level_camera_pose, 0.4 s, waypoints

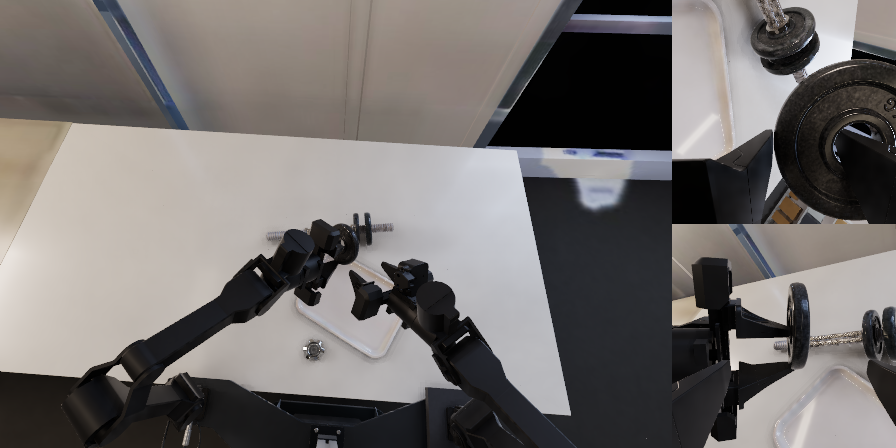R 79 668 210, -57 39 72, 79 49 37, 85. L 13 728 263, 64 60 48, 25 -75 61, 34. Camera 914, 1 90 43, 100 -1 0
R520667302443539572579549537085 L503682316564560548525425561034

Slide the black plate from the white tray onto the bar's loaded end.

R518669306442539571578550537043 L503682316564560548525425561000
